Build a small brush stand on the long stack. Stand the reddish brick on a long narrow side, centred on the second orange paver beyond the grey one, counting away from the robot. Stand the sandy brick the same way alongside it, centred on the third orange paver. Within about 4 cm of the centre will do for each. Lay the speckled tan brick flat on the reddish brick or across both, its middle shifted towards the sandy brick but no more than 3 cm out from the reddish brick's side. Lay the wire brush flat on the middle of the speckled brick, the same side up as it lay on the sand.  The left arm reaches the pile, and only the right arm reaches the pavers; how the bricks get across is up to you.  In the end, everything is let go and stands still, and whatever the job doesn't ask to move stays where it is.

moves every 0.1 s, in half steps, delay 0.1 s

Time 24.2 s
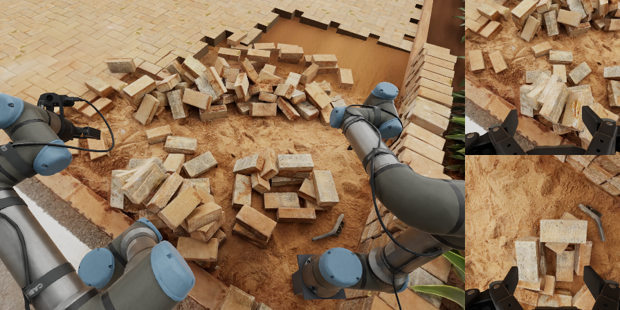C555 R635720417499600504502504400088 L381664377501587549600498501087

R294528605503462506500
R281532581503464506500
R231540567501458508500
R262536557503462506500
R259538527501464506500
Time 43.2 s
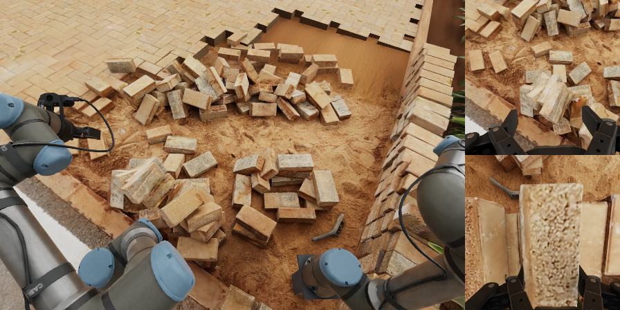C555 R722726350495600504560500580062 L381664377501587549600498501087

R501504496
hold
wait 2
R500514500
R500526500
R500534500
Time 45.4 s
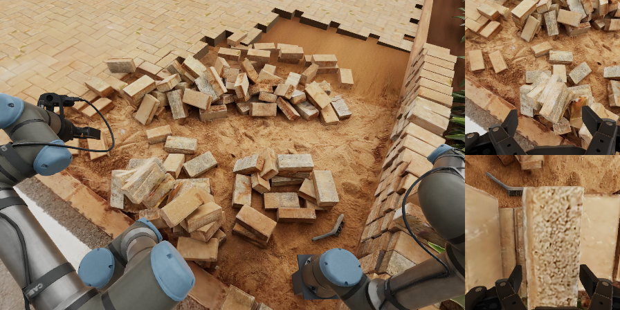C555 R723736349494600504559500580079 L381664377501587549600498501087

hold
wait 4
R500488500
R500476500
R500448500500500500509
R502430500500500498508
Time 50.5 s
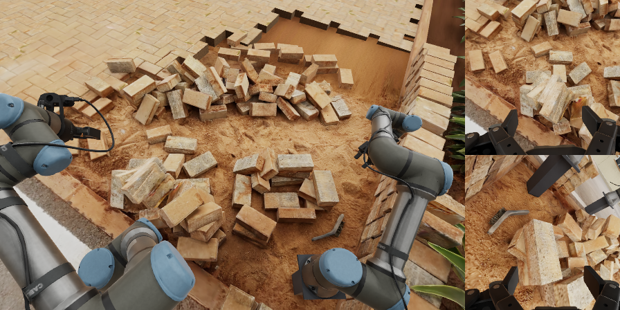C555 R669772417430551450435426515088 L381664377501587549600498501087

R455592510516480540500
R456586506515482536500
R456580502513486535500
R460572500513488533500
R464564499512490529500
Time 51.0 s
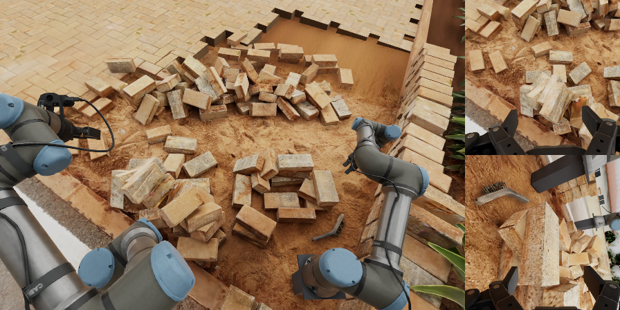C555 R660790419424537446456410499088 L381664377501587549600498501087

R469556496511492525500
R473548496509494521500
R477538497506496517500
R482528498504496512500
R488516498503498508500
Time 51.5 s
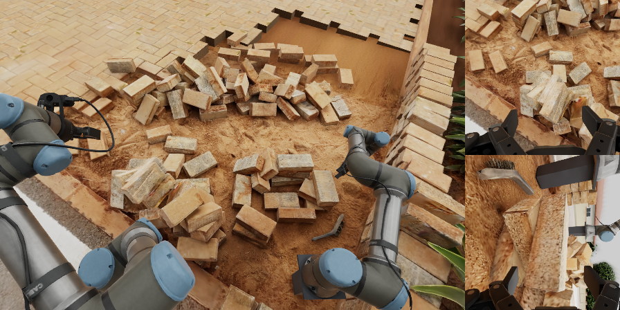C555 R654802418422527444474404490088 L381664377501587549600498501087

R494508499
hold
hold
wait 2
R493510495
R489518491
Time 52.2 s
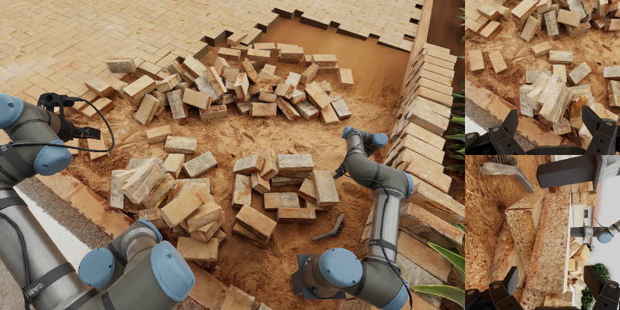C555 R653803418421526444475404489088 L381664377501587549600498501087

R482524488
R487514494
R483502490497500505500
R480492487491500511500
R473490483490500516500
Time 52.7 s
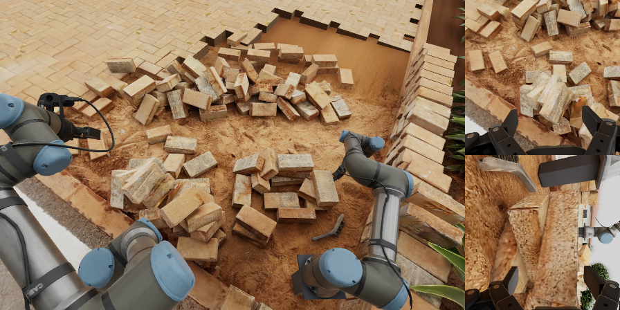C555 R649806415421522444478403492088 L381664377501587549600498501087

R473494483490500516500
R473494483490500514500
R475494481490500514500
R477494483493500509495
R478494485497500505495
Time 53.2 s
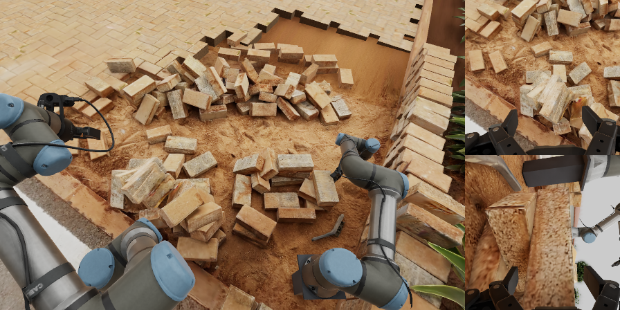C555 R643805410419509442489401499088 L381664377501587549600498501087

R487492492500500500460
R494488501502500500460
R501488504502500500460
R500486500500500500460
R498478500500500500460
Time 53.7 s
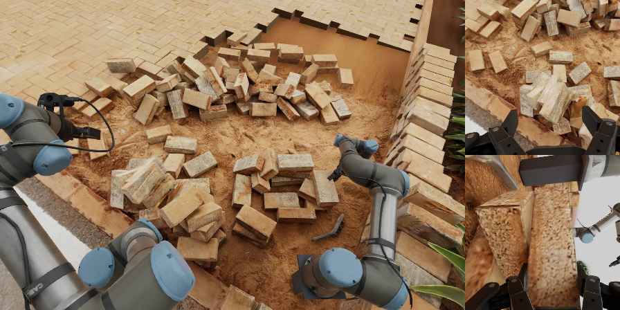C555 R642804409419509443490401499061 L381664377501587549600498501087

R496472503500500500460
R498472502500500500460
R499476504
R500478502
R500476502
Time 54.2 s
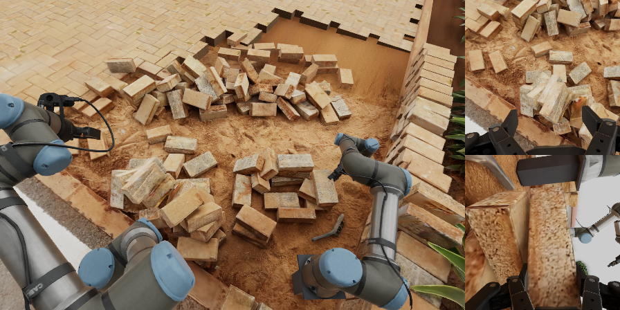C555 R641801409419509443490401499060 L381664377501587549600498501087

R500470502
R501466504
R501460504
R500454502
R500444502
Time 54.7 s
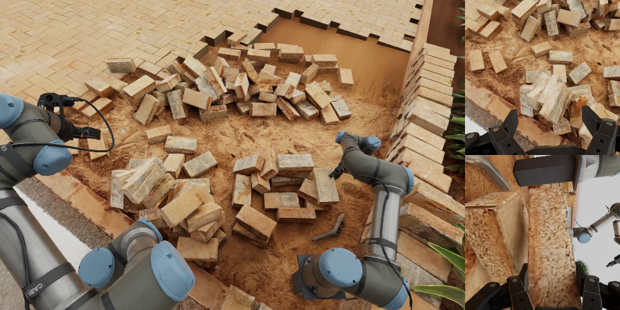C555 R641796409419509443490401499060 L381664377501587549600498501087

R500438502
R502428500498498502490
R502422498497496505490
R510408486495484505490
R518396481497476505490
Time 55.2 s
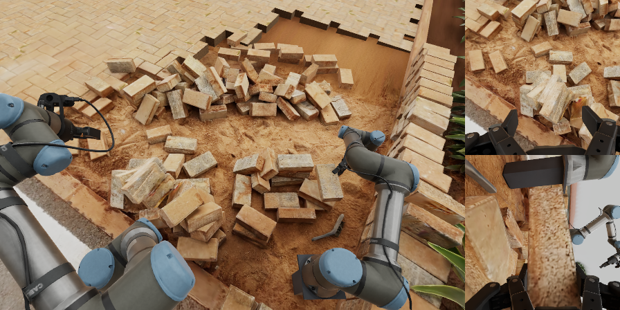C555 R642782408420506440492400501060 L381664377501587549600498501087

R526388472499466504490
R530386468499462504490
R533386463498458502490
R533386463498458502490
R533386463500458502490
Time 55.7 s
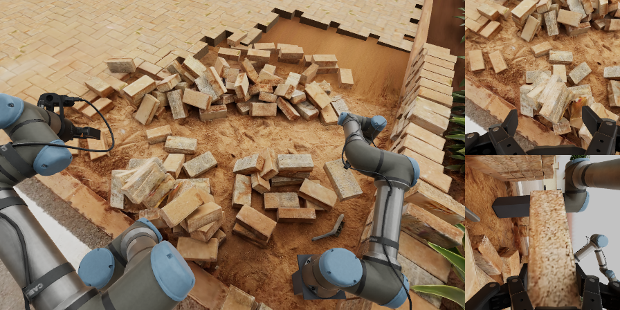C555 R649759401442504419494400500061 L381664377501587549600498501087

R531386463499458504490
R531386463499460504490
R531386463499460504490
R533386463498458502490
R533386463498458502490
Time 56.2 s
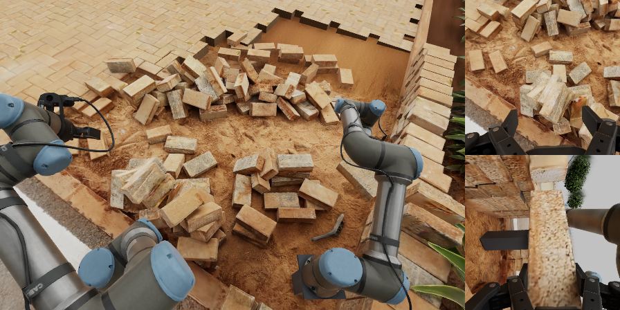C555 R656735393472502404497400498061 L381664377501587549600498501087

R537390459498458502490
R538394454501460504490
R549406443501458504490
R554416436500458502490
R561426431502458502490
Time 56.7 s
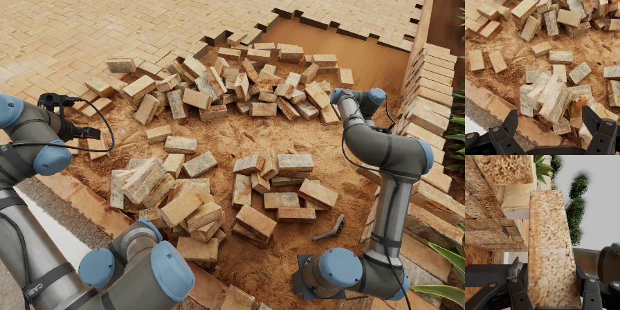C555 R665716383501502400500400498061 L381664377501587549600498501087

R561428431502460502490
R563430429502458502490
R563430427502458500490
R559434431502460502490
R558436436502464502490
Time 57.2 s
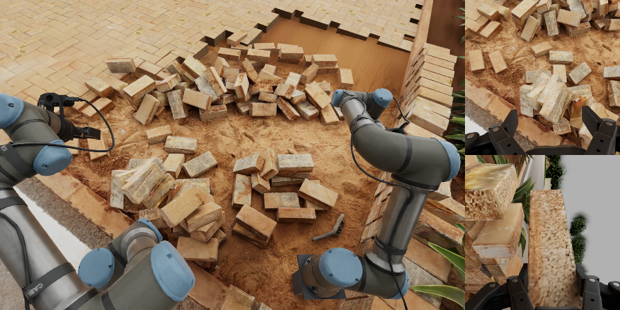C555 R681700366537504407502400497061 L381664377501587549600498501087

R542452452502472502490
R528464466502480500490
R512482484500490500490
R505488493
R500494498
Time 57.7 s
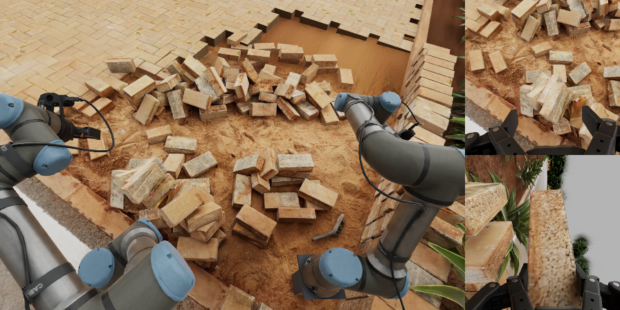C555 R687694359550505413503400496061 L381664377501587549600498501087

R500494498
R500494498
R500494498
R500496498
hold
hold
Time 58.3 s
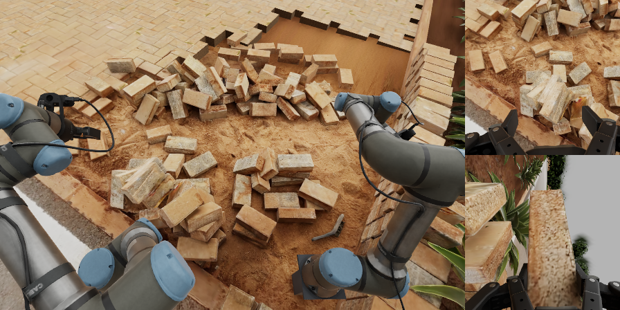C555 R687693359550505413503400497061 L381664377501587549600498501087

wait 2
R505508493
R512516486
R516524482
R518522481
R516522482
R518522481
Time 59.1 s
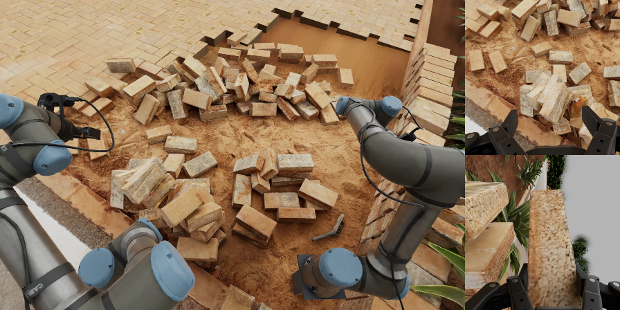C555 R690698355550504414503400497061 L381664377501587549600498501087

R516522482
R516522484
R516522482
R516524482
R518524481
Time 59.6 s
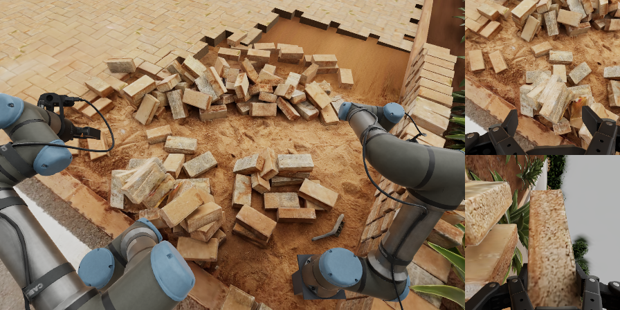C555 R693702352550505414503400497061 L381664377501587549600498501087

R518524481
R518524481
R514524484
R516524484
R516524484
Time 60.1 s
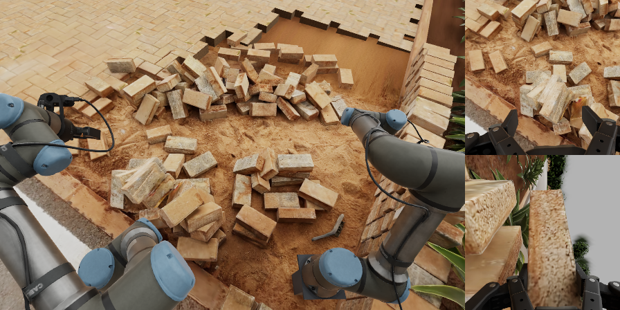C555 R697707347550505414503400496061 L381664377501587549600498501087

R518526481
R516526482
R517526479
R518526481
R516524484
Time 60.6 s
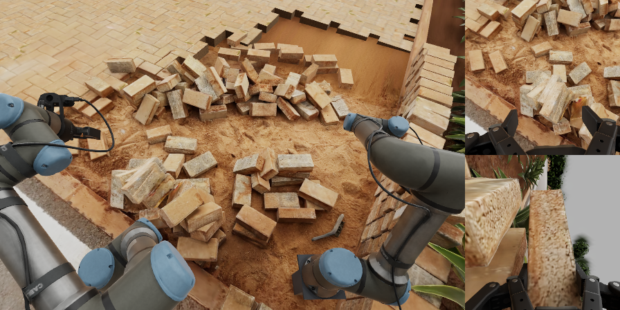C555 R700711343550505414503400496061 L381664377501587549600498501087

R509524491
R503522495
R502522500
R502518500
R502516500
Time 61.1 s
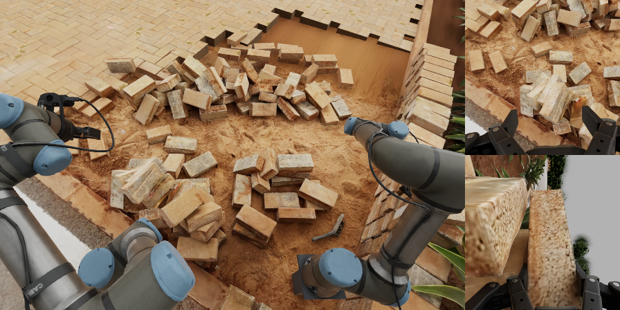C555 R702716342550505414503400496061 L381664377501587549600498501087

R500516498
R500514498
R500512500
R502508500502502500519
R502508500502502500519
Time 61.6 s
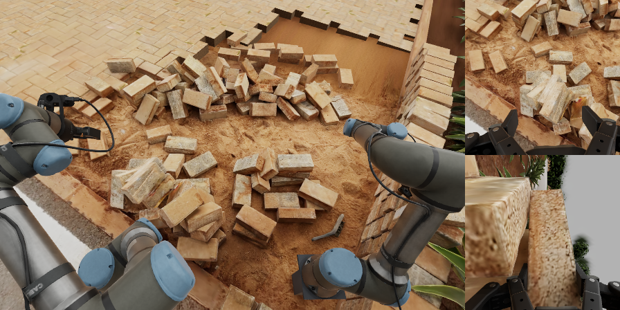C555 R702718342550505414503400497060 L381664377501587549600498501087

R502506500502502500519
R500506502500500500513
R500506502
R500506502
R500504500
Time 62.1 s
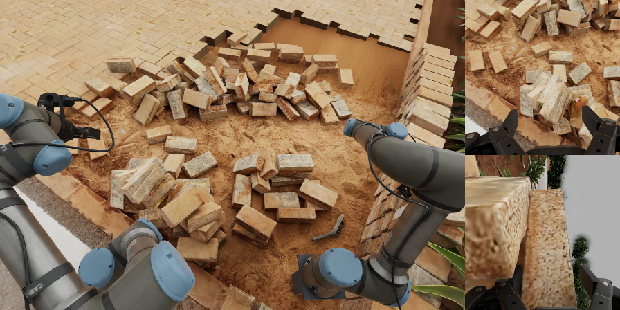C555 R702718342550505413503400496079 L381664377501587549600498501087

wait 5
R493500511
R489500522
R484498530500500500506
R484498528500500500506
R484498528500500500506
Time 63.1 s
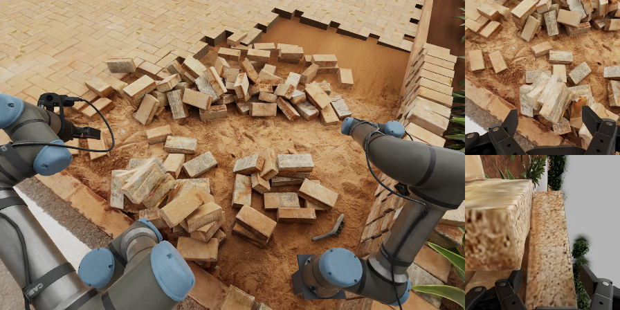C555 R699718346550505413503400496085 L381664377501587549600498501087

R485498526
R479480539
R473462550
R446448534511502505500
R428446504519504509500
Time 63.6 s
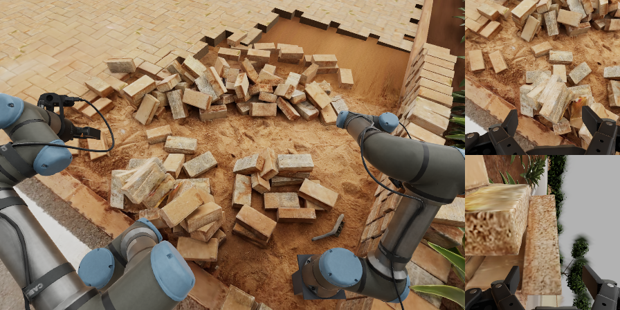C555 R694714353549505413504400496085 L381664377501587549600498501087

R413442486528506514500
R413442486528506514500
R413442486528506514500
R413442484526506515500
R415444485526506515500
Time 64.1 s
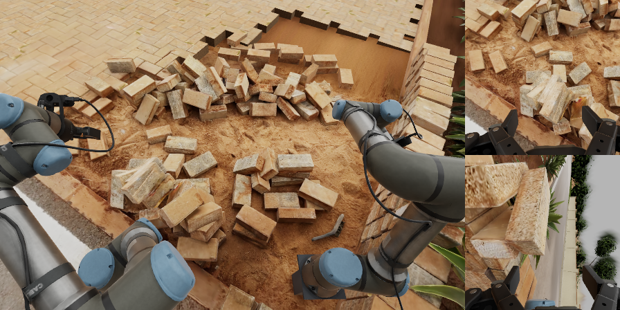C555 R673700351543530415514405473085 L381664377501587549600498501087

R415444485526506513500
R434456489521504509500
R451468493515504508500
R477484495507502505500
R492492499
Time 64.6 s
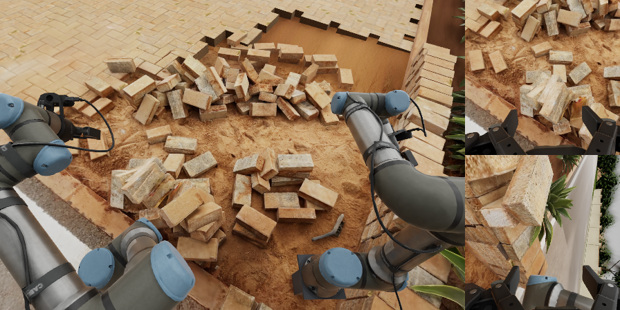C555 R659692349537545419520411459085 L381664377501587549600498501087

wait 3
R500502500
R499512504502500500500
R497528508504502501500
R496546513506504503500
R496562517507504505500
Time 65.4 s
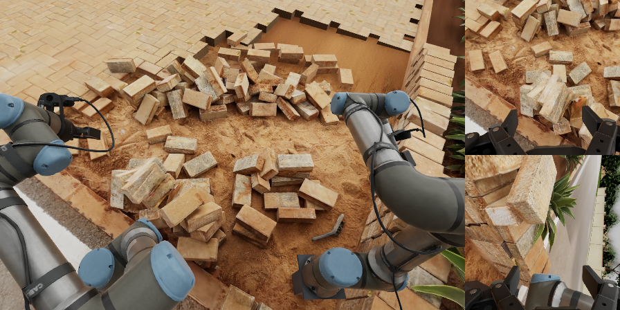C555 R659695350536547420521412457085 L381664377501587549600498501087

R497576519509506505500
R495590523509506507500
R495602523511508507500
R495612523511506509500
R493622521513508508500
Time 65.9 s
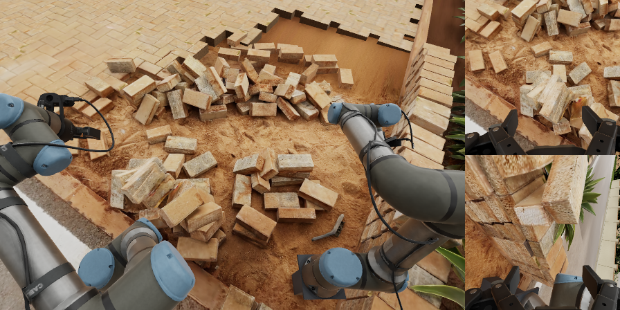C555 R658717356529556423523417449085 L381664377501587549600498501087

R493628521516508510500
R493634519516508510500
R492638515517508510500
R489642512517508510500
R489640508520508511500
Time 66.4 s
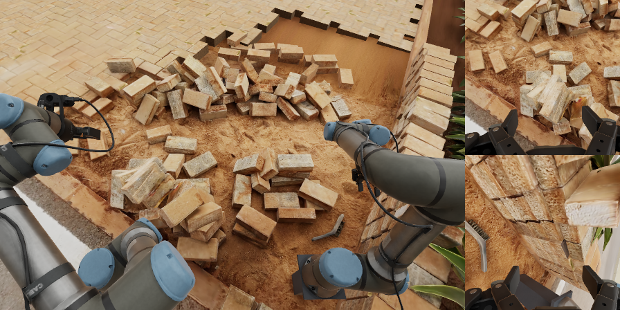C555 R656748360520568430525427436085 L381664377501587549600498501087

R490638503520508511500
R490636499520508511500
R487632496520508511500
R487628492522506513500
R486620488522506511500
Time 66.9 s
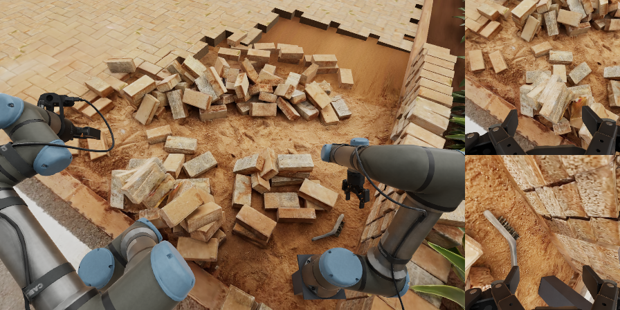C555 R653779361509581442527441424085 L381664377501587549600498501087

R486612484522504511500
R483602480522504511500
R483594478522504511500
R483584476521504509500
R483574476521504509500
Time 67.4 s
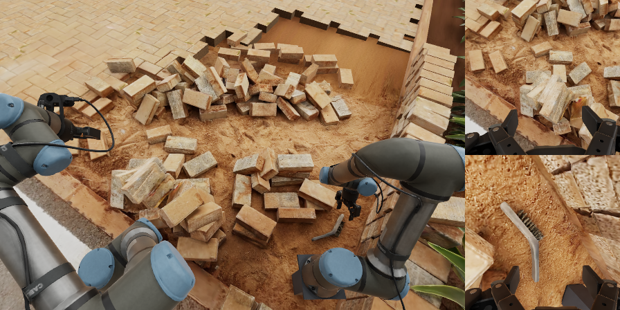C555 R650800357501589455529457414085 L381664377501587549600498501087

R482564474521502509500
R482554474519502507500
R482546472519502507500
R482536474517502506500
R485530476517502506500
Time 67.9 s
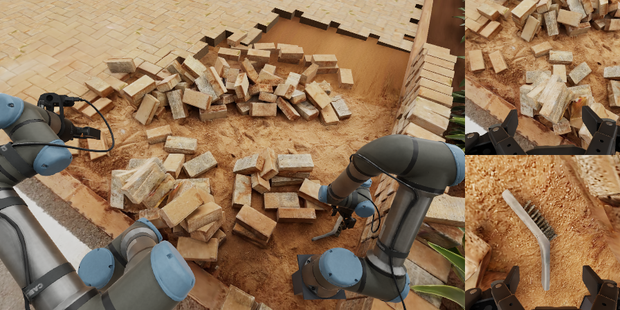C555 R646814351494596472529475408085 L381664377501587549600498501087

R485522478515500504500
R487518480515500506500
R487512482513500504500
R490510485511500505500
R490506487506500503500
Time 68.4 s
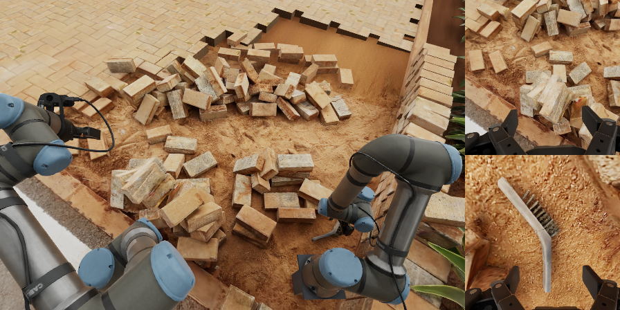C555 R643818347491598484530487405085 L381664377501587549600498501087

R493504491504500501500
R495502493
R497502494
hold
hold
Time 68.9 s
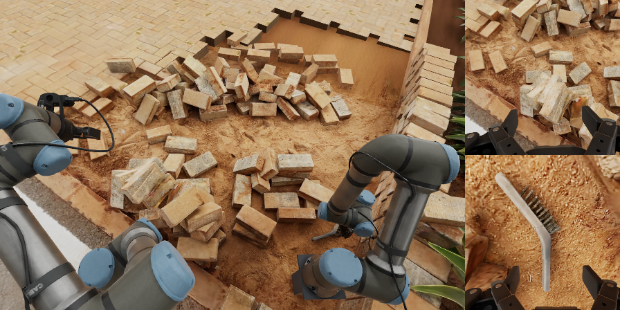C555 R642818346490598486530489405085 L381664377501587549600498501087

hold
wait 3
R502512500502500500478
R502524500502500500478
R502532498500500500479
R502532500500500500494
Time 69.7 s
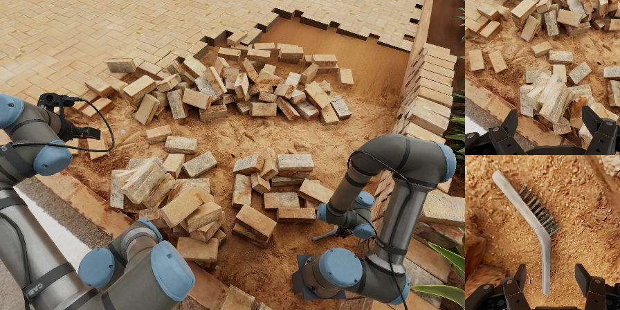C555 R642822346490599486530489405063 L381664377501587549600498501087

R502528500
R502530500
R502530500
R502532500500502500500
R502532500
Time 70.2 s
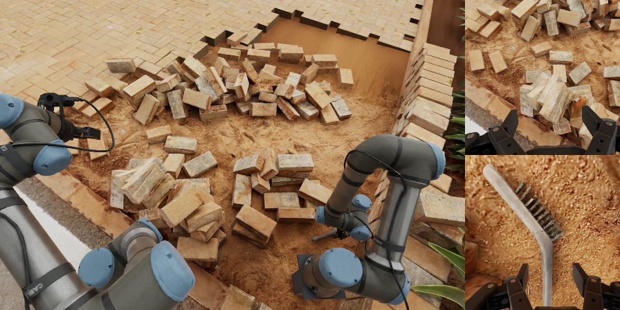C555 R642829345490599486530489405063 L381664377501587549600498501087

R502528500
R502530502500500500493
R502530502500500500493
R502532502500500500494
R500526500500500502495
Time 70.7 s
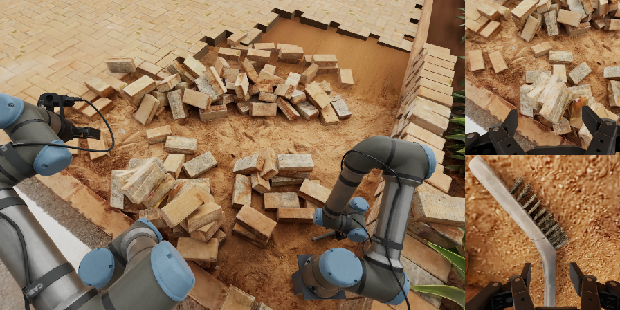C555 R642835345490598486529489405056 L381664377501587549600498501087

R500520500500500502495
R500510502500500500460
R502504502500500500460
R502500502500500500460
R500500502500500500466
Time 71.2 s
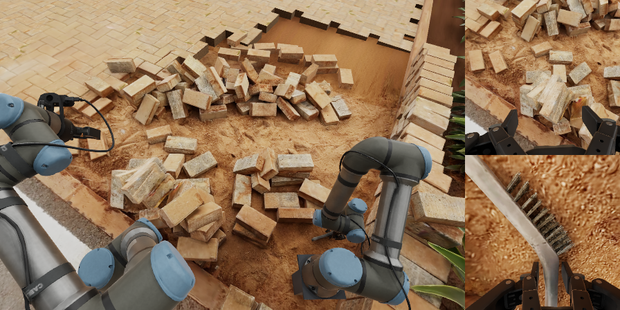C555 R642838345489598485529489405021 L381664377501587549600498501087

R500500502502500500480
R502496500502500500480
R503500504502502500480
R502496500
hold
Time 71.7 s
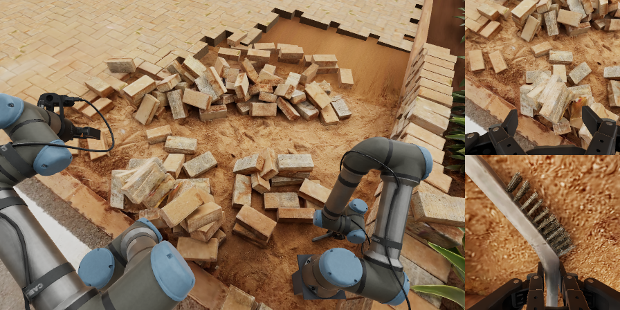C555 R642838345489598486529490405021 L381664377501587549600498501087

hold
hold
R500492502
R500488502
R500480502
R500474502
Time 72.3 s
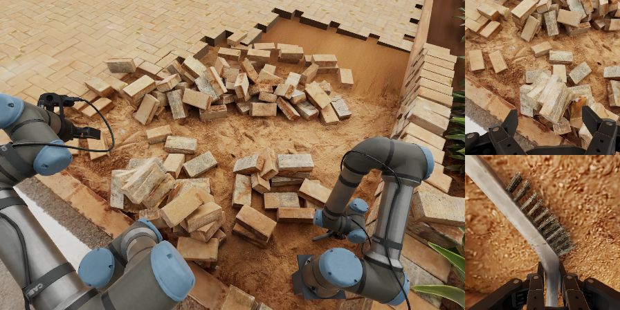C555 R642837345489598486529490405021 L381664377501587549600498501087

R500458500
R500446500
R500424500
R500410502
R500392502
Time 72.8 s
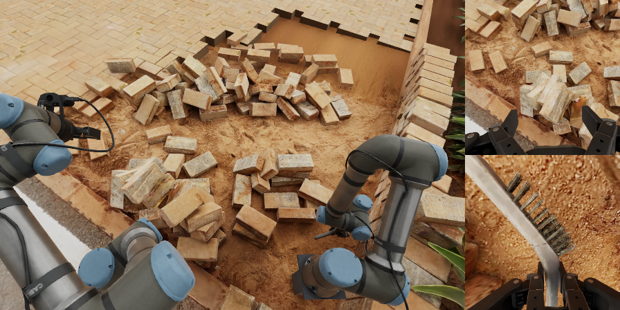C555 R642825345489598486529490405020 L381664377501587549600498501087

R500384502
R486406512
R469436524
R457450536
R455440541
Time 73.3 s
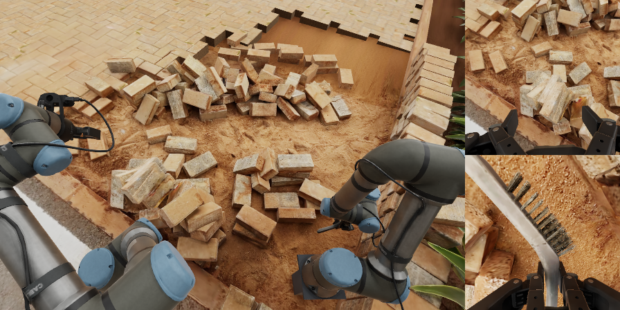C555 R639804348489598486529490405020 L381664377501587549600498501087

R475422542500506500490
R496412543502510500490
R524400541504516499490
R534394540504518501490
R544390540504520501490
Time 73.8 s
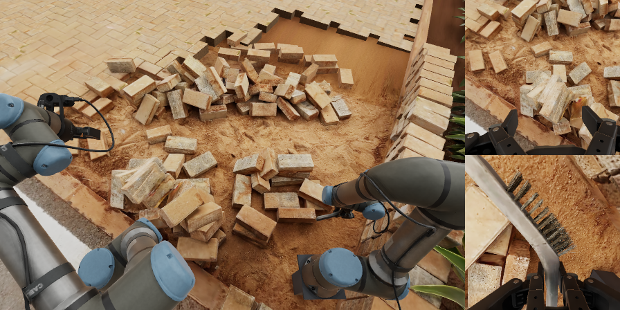C555 R637785356488599488522491403020 L381664377501587549600498501087

R542390541504520501490
R544390540504520501490
R542390541504520501490
R542390541504520501490
R542390539504520499490
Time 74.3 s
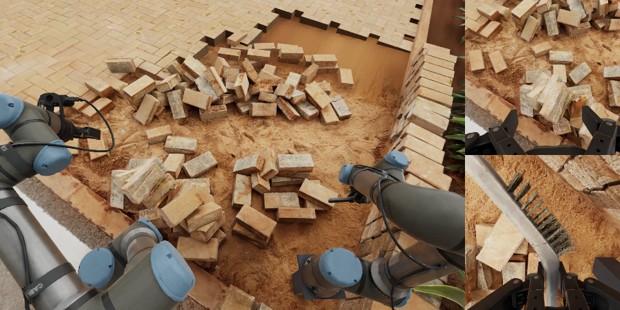C555 R647757366485599493505494400020 L381664377501587549600498501087

R544390538504518499490
R544390538504518499490
R542390539504520501490
R542388539504520501490
R543390534504520501490
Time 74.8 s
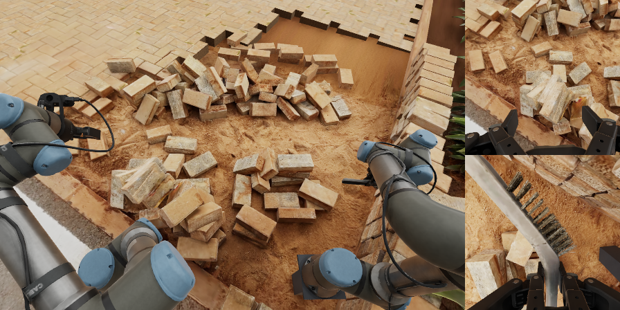C555 R657732375484599498489497401020 L381664377501587549600498501087

R545392530504520501490
R551404505502520502490
R556410482502520502490
R564422451504518501490
R566426436504520499490
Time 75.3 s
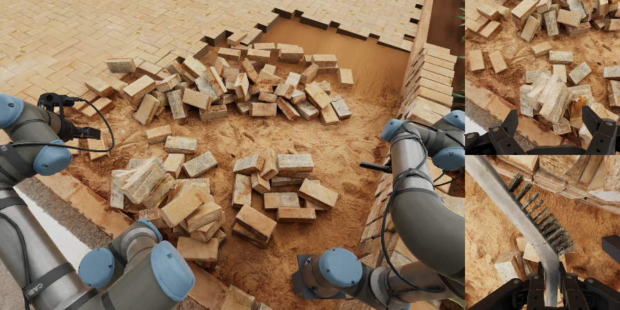C555 R668712376483599503475498403020 L381664377501587549600498501087

R568432424504518499490
R569430426504520499490
R567434428504518501490
R565436432504518501490
R547454449502512502490
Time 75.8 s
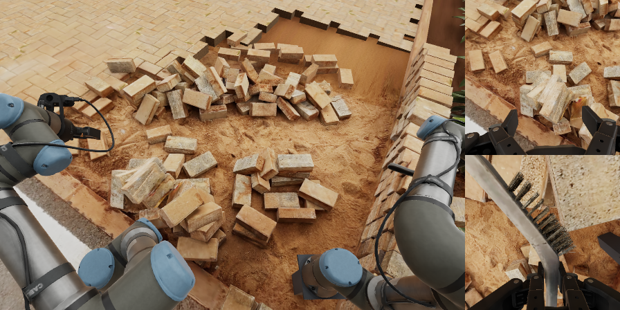C555 R685695358484598509460501409020 L381664377501587549600498501087

R534468465502510500490
R514486486
R507494493
hold
hold
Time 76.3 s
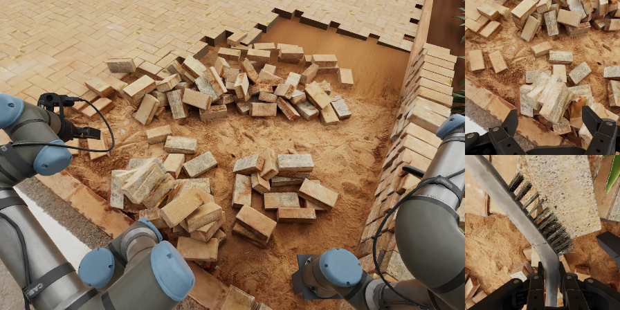C555 R689692353484598510456502410020 L381664377501587549600498501087

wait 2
R507504493
R514512486
R519518479
R519520479
R519520479
R518520481
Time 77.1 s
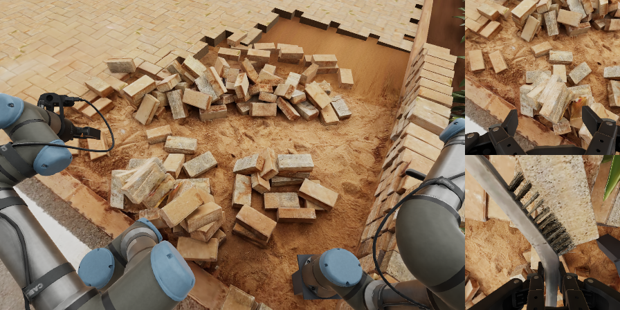C555 R692694350484598510456502410020 L381664377501587549600498501087

R517520479
R517518479
R519520479
R520520481
R519520479
